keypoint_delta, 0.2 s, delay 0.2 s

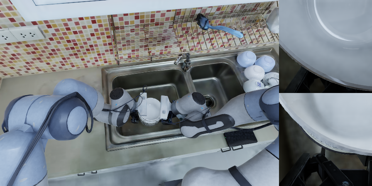R 141 1006 330, -40 91 4, 9 -1 100, 64. L -9 1011 338, 29 96 1, 1 1 -100, 64. Camera 863, 0 90 44, 100 0 0

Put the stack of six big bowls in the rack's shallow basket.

R478485501484494501486492510 L520480502509498496509496505
